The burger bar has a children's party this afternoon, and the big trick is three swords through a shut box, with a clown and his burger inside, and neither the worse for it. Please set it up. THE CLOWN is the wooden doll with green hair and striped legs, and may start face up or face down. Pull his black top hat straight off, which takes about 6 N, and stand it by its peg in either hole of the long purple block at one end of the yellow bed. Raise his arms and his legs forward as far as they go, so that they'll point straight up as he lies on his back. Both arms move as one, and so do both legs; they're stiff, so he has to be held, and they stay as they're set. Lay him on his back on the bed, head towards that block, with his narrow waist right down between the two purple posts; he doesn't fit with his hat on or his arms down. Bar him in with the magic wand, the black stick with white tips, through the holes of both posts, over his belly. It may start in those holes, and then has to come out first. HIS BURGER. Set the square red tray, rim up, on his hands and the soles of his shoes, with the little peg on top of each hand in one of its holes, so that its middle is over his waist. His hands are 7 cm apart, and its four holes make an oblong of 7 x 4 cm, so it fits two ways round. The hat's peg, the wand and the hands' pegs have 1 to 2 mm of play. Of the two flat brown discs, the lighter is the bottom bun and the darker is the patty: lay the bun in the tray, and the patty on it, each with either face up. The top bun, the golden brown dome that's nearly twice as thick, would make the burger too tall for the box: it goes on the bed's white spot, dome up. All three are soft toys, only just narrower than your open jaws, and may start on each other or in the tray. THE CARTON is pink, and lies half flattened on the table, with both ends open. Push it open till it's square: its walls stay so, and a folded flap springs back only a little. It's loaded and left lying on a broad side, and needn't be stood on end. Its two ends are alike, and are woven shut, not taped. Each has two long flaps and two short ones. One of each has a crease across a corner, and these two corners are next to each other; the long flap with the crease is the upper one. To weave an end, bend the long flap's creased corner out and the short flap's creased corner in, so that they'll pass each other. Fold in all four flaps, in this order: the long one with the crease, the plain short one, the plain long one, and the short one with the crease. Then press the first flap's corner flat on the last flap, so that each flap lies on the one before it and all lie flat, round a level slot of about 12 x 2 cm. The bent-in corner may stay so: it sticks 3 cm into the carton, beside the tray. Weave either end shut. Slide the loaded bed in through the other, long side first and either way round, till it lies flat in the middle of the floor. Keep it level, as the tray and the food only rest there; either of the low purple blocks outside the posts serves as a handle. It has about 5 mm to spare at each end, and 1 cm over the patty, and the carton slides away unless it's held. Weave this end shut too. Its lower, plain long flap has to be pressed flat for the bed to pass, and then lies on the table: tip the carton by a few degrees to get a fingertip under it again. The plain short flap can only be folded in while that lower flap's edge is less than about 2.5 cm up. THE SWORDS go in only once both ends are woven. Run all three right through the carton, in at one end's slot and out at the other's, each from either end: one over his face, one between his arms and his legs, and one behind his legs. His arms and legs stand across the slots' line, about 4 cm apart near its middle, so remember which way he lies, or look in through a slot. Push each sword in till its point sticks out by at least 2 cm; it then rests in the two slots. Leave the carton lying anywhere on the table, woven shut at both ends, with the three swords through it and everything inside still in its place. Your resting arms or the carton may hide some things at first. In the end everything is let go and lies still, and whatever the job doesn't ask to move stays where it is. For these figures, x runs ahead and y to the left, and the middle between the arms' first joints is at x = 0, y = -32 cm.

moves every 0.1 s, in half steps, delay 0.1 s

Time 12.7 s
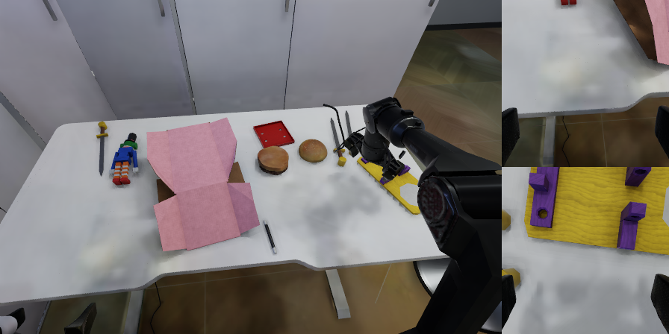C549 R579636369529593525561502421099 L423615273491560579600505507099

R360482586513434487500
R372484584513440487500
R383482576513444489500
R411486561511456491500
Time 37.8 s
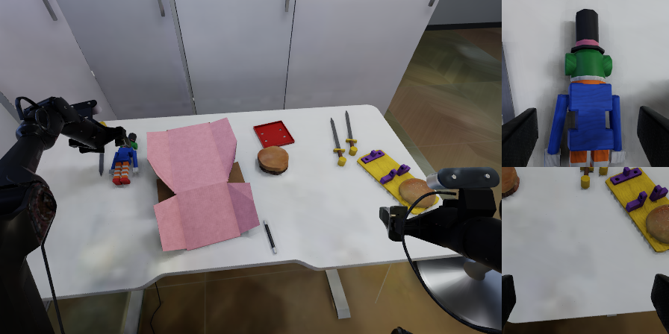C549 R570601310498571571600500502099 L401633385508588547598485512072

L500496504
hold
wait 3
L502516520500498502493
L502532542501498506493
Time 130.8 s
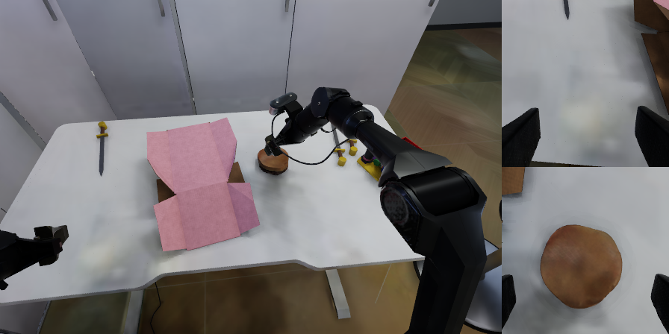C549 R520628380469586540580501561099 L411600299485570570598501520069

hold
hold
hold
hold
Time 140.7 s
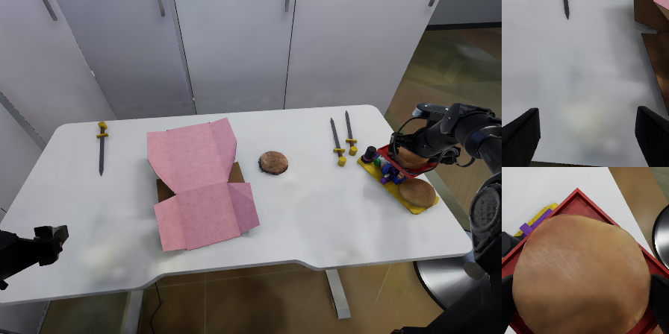C549 R605627370516587547595500469096 L411600299485570570598501520069

hold
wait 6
R497482492
R493464485
R490448479
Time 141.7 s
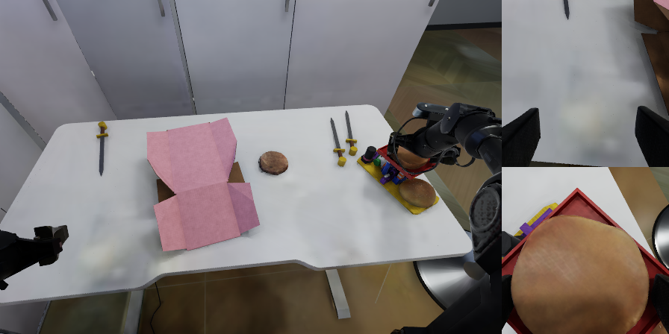C549 R605626369515587547595500469099 L411600299485570570598501520069

R488438477
R469442491500490500500
R451450504498482500500
R413464527498466500500
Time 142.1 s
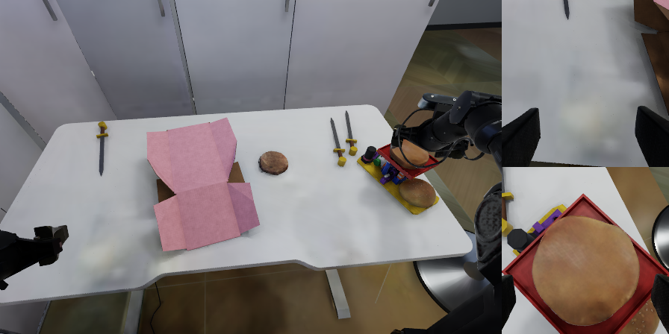C549 R602617368514587548596500472099 L411600299485570570598501520069

R386476543496452500500
R359490548496442500500
R347504547496438500500
R340516537496436500500
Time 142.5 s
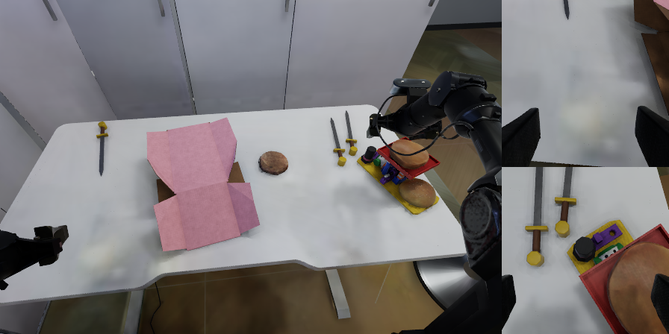C549 R584614375502587550600500497099 L411600299485570570598501520069

R339524532496436500500
R339536525496438500500
R342546519498438500500
R345556509500442500500
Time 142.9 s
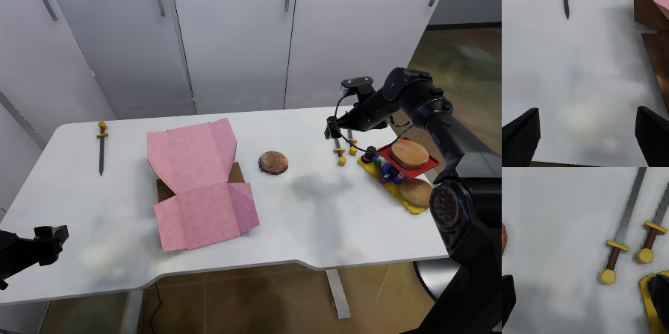C549 R557618381485587546595500532099 L411600299485570570598501520069

R347562503502444502500
R364556498504450502500
R378554494504456502500
R408542490502466500500
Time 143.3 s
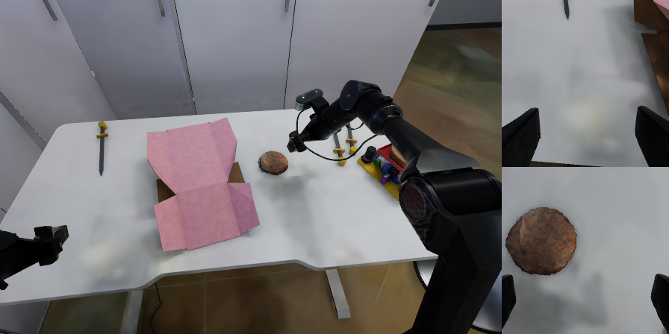C549 R533627381470587539580501560099 L411600299485570570598501520069

R431536490502476500500
R464522495502486500500
R484512499502494500500
R496510500
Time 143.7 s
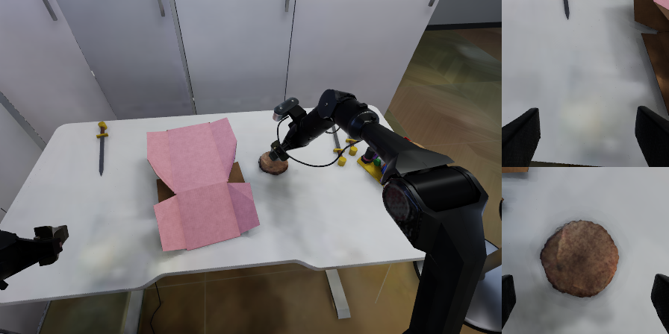C549 R522631379465587535571500570099 L411600299485570570598501520069

R500508500
R500510498
R500508498
R500508498
R500504500
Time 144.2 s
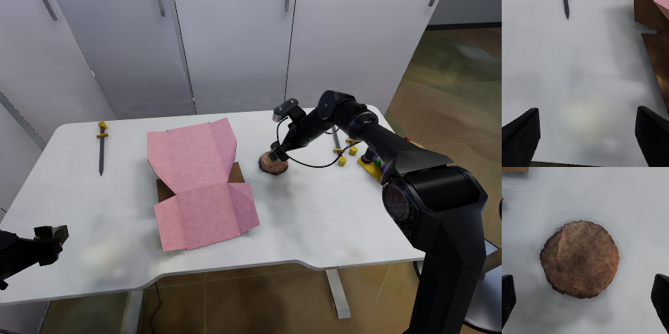C549 R522632379465587535571500570099 L411600299485570570598501520069

hold
hold
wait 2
R502526498500494500500
R502550498500488500500
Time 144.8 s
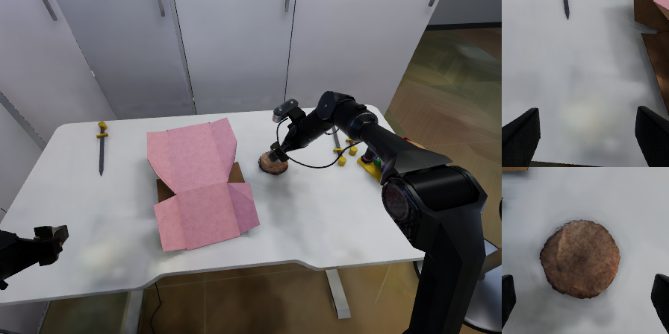C549 R521632379465587535571500571099 L411600299485570570598501520069

R504570496500484500500
R510578499500482500500
R512568501500486500500
R510556503500492500500
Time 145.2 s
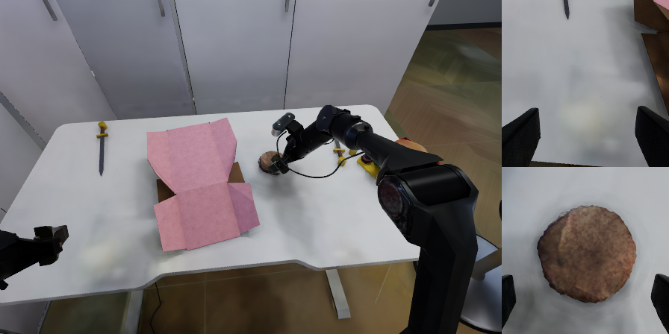C549 R521643378461587531564501577099 L411600299485570570598501520069

R499538508
R491528515
R482514519
R478502522
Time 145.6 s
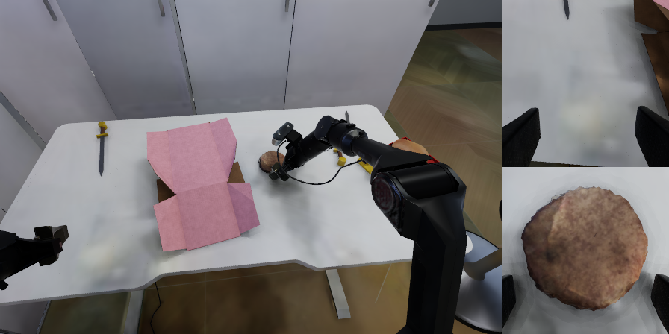C549 R521652379461587529562501579099 L411600299485570570598501520069

R478492522
R485492515
R489494511
R489496509
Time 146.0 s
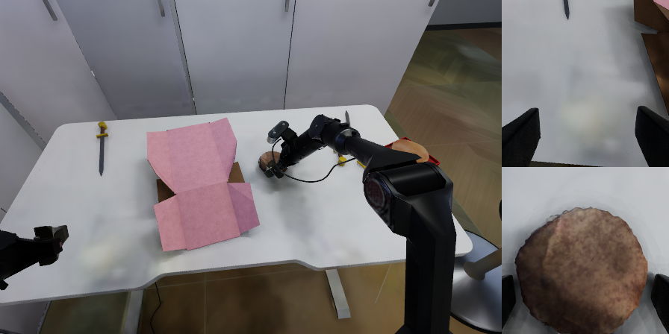C549 R518652382460586531562501578099 L411600299485570570598501520069

R487496511
R487496509
R490496505
R494496501
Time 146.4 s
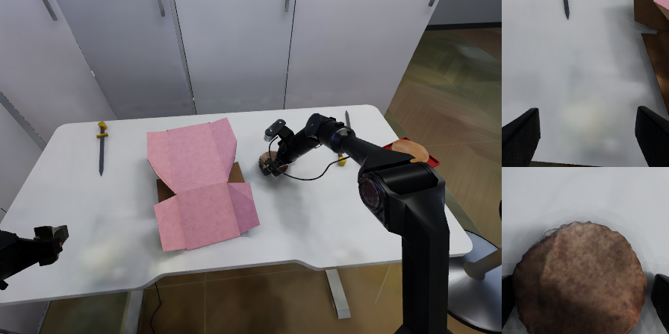C549 R516652384460586531563501578099 L411600299485570570598501520069

R498496500
R500496498
R500496498
R500496498
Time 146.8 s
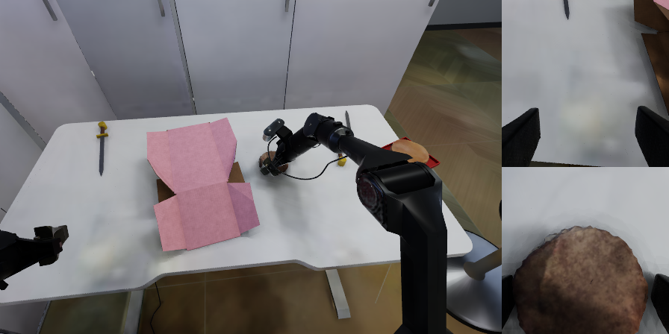C549 R516652384460586531563501578099 L411600299485570570598501520069

R500496498
R500496498
hold
R500498498500498500495
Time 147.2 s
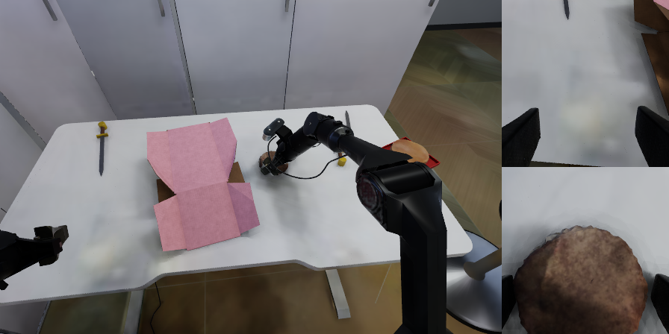C549 R516651384461587530562501578099 L411600299485570570598501520069

R500500500500500500495
R500500500502500500492
R500500500500500500492
R500500500502500500492
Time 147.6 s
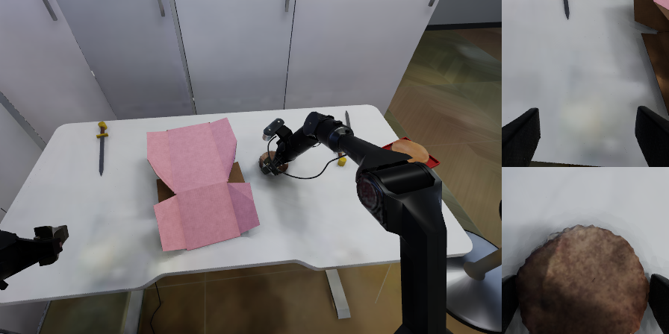C549 R516651384461587530562501578093 L411600299485570570598501520069

R500500500500500500495
R500500500500500500495
R500500500500500500506
hold
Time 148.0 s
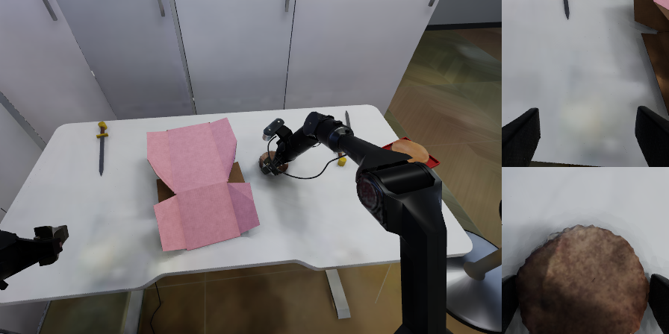C549 R516651384461587530562501578093 L411600299485570570598501520069

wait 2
R500478500
R500454500
R516436503500506500500
R533422509502512500500
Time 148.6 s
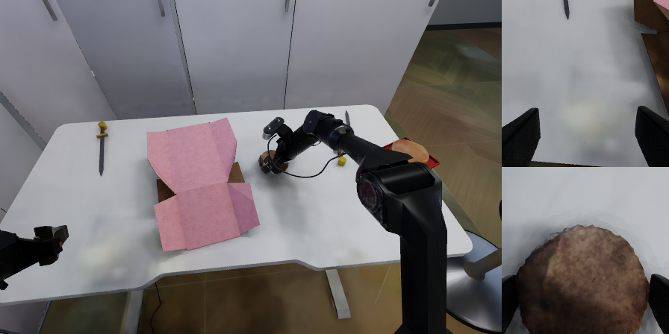C549 R516649384461587530562501578093 L411600299485570570598501520069

R569418514502524500500
R607418521500536498500
R637416520498546498500
R649414517498552498500
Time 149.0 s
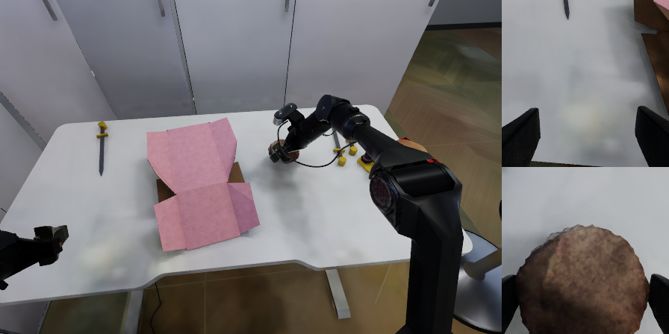C549 R528637386467588535574502568093 L411600299485570570598501520069

R654416505500556500500
R653418495500558500500
R656428483500558500500
R659440473498560500500
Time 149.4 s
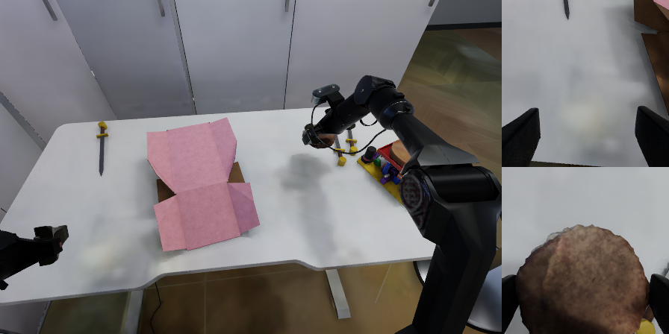C549 R553624387479588544591501542093 L411600299485570570598501520069

R662456464498562500500
R664464460498564498500
R663474450500566498500
R661478443502566498500
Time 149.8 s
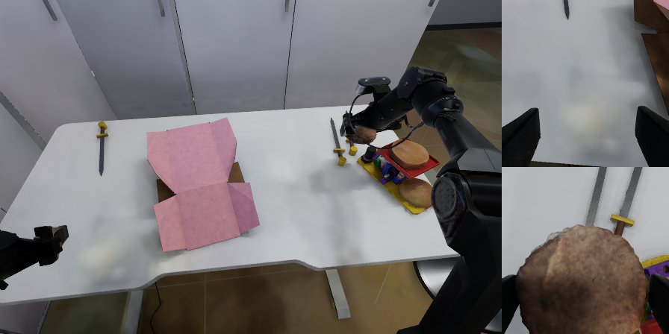C549 R578618382496588547600501508093 L411600299485570570598501520069

R643482442504560500500
R629482447506554499500
R596484456508542499500
R575484464508532499500
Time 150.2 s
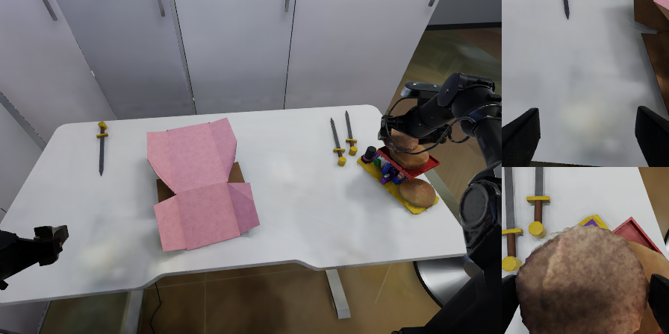C549 R599616372510588546597501477093 L411600299485570570598501520069

R546486480506520499500
R525488492504510496500
R512490497504504496500
R510492499
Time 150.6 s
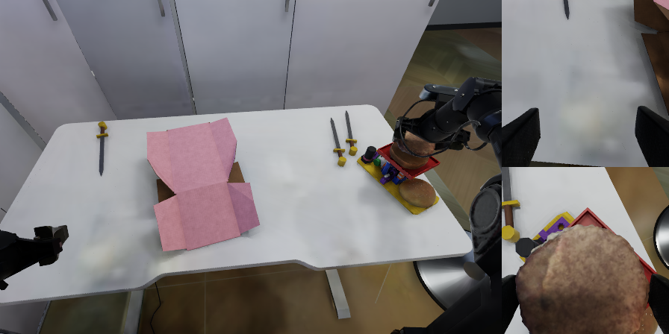C549 R604616370514588546595501470093 L411600299485570570598501520069

R508492501
R508490501
R508492501
R506494499
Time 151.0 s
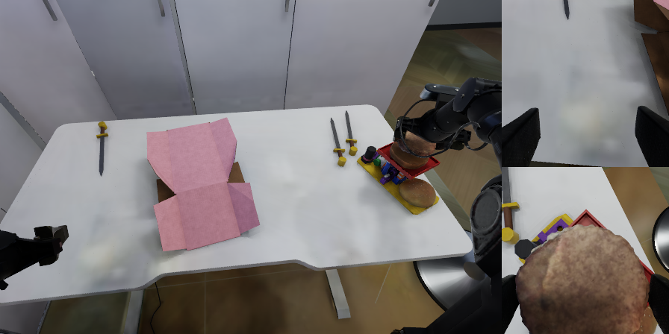C549 R604615370514587547595501470093 L411600299485570570598501520069

R504498498
hold
hold
hold
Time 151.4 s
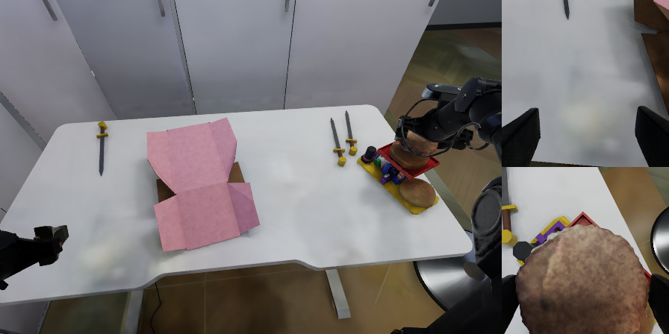C549 R605615370515587548595500470093 L411600299485570570598501520069

R500514500
R500524500
R500530502
R500522502
R500520502
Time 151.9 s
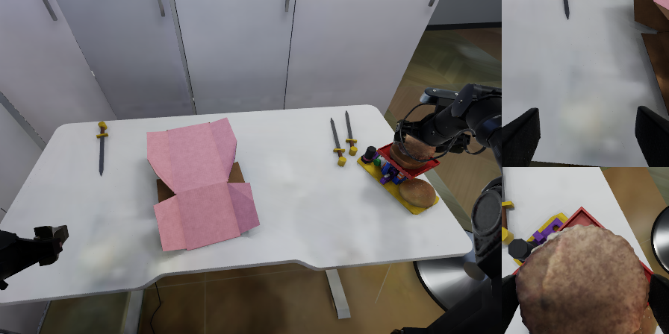C549 R605618370515587548595500469093 L411600299485570570598501520069

R500520502
R498520502
R498520502
R498522504
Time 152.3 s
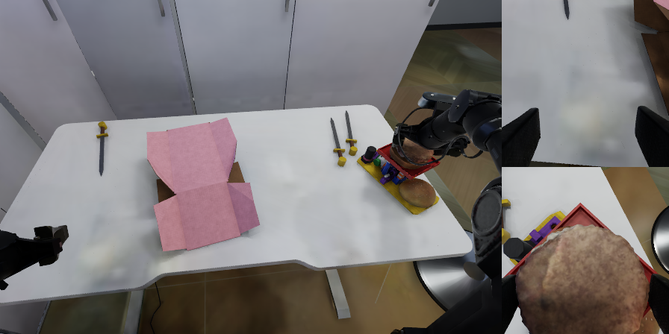C549 R605620370515586548595500469093 L411600299485570570598501520069

R498520504
R498516504
R498512502
R496512502
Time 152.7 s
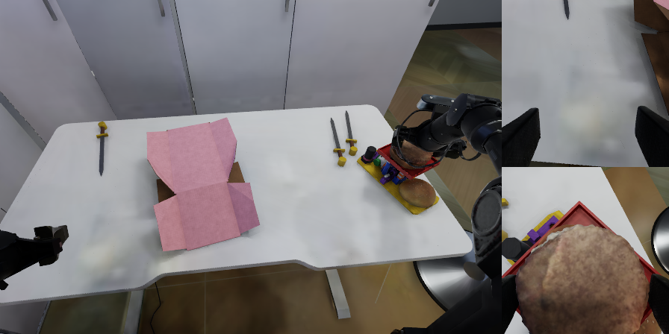C549 R605621370516586548595500469093 L411600299485570570598501520069

R496510502
R498510502
R498508502
R498508502
R498506502
hold
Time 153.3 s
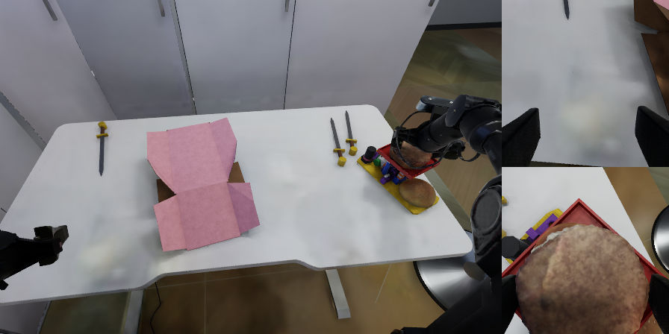C549 R605623370516587548595500469093 L411600299485570570598501520069

hold
R498498502500500500514
R498498502500500500507
R498500500500500500505
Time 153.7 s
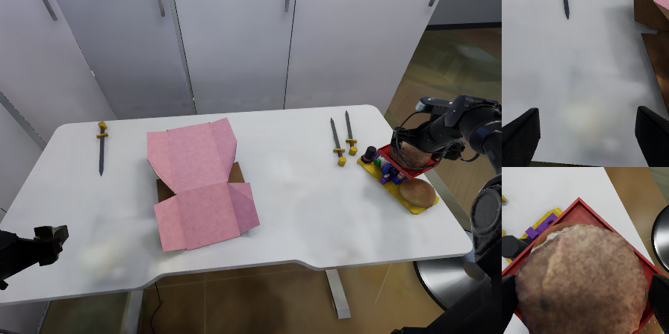C549 R605623370515587547595500469098 L411600299485570570598501520069

R500498500
hold
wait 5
R497482494 L502494528504502496460
R493464485 L503490556509504493460
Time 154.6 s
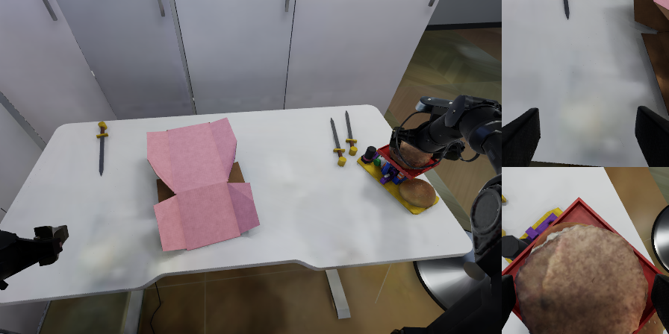C549 R605623370515587547595500469099 L412600299486570570598501519056

R494448479 L518484596517506489460
R494436477 L528478621521508488464
R506436497505496484500 L555478633525510484476
R521442516510490473500 L577480635526512480494
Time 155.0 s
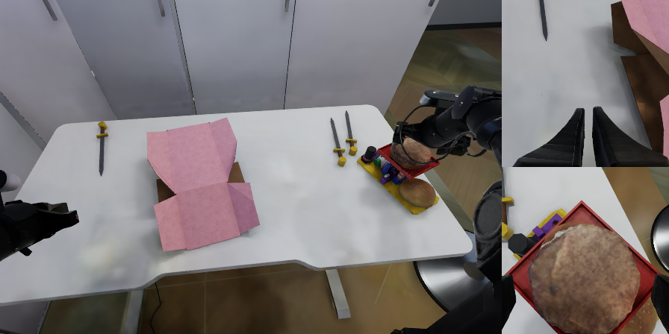C549 R604616368516586548595500470099 L416599314495565576599493513003

R521460516508492475500 L557486591519506486500
R511472511507496485500 L528488549511502493500
R506482504505498492500 L504492518
R502486502 L499492508
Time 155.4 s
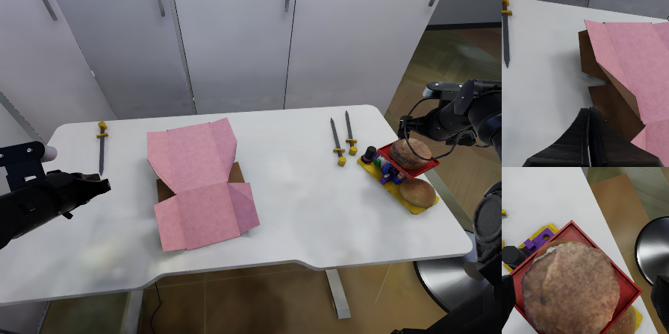C549 R607612370522583550596491472099 L424598327503559581598483508000

R502486502 L499494506
R502486502 L499494506
R502486502 L499494506
R502490502 L500496504
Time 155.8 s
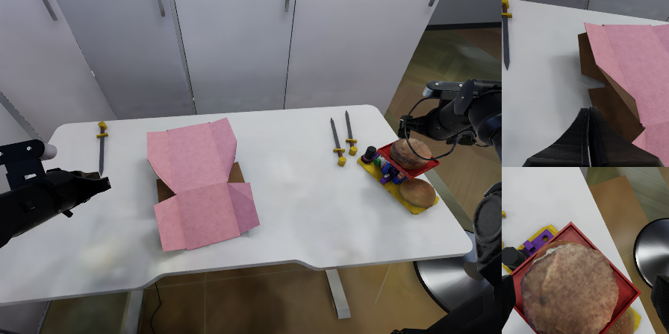C549 R607611370523583551596490472099 L424598328503559581598484508000

R500494500
hold
R512490529508492481495 L548502528507508493500
R525480558513482461495 L596502554511514483500
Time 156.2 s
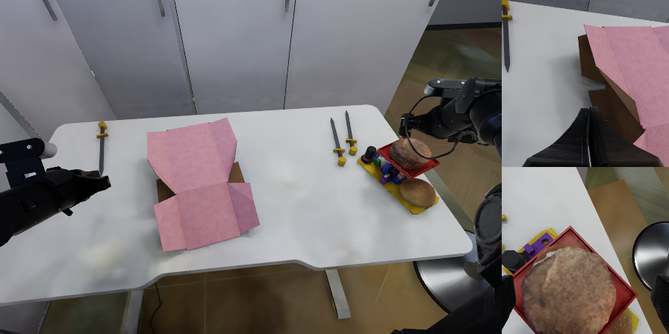C549 R608610371525581553596488473097 L426597329505558582598483506000

R523470582519474447492 L633506565516518477500
R518472592519470445492 L643512562516520475500
R502474595519466445492 L650518549516520475500
R492472594519464447492 L651524539514520475500
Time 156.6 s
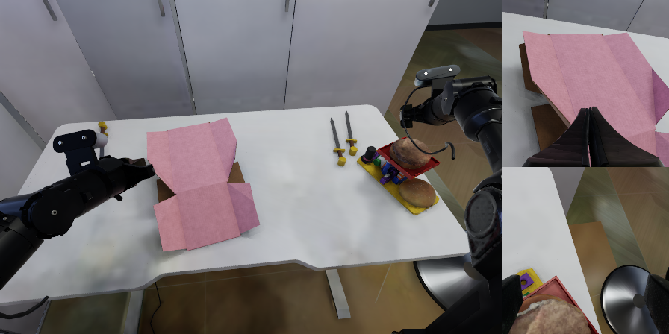C549 R610604383536567565593466483087 L447599339520551584596472494000

R474470592520462450492 L653536523510518475500
R462470589520460450492 L652544511510518477500
R447474586518456451492 L645560492507512483500
R435478583516454453492 L634570479505506488500
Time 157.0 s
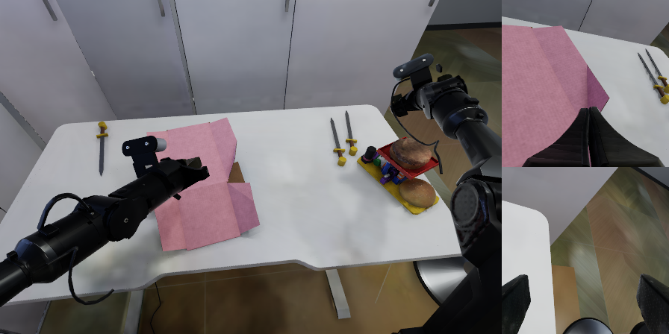C549 R606598397537547580581442497076 L474605343538541583589460479000

R419484577516452455492 L602596458502494502500
R410488573516452457492 L577616442499486514500
R398492564516450457492 L536630425499480536500
R393494557516450459492 L505634416496476548500
